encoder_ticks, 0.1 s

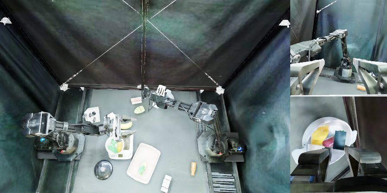R joints -31 29 -4 -36 76 6, 328 -156 86, 43 -40 -81, 78 -28 56, 22. L joints 9 -5 56 3 -65 -10, 58 39 281, 10 -96 25, -99 -7 14, 60. Camera -218 4 1217, 43 -2 -90, 1 -100 3
1694,2380,2000,1642,2918,2117,22,2146,1989,2681,2077,1306,1938,60

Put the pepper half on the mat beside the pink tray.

1701,2333,1979,1651,2954,2085,15,2146,1989,2681,2077,1306,1938,60
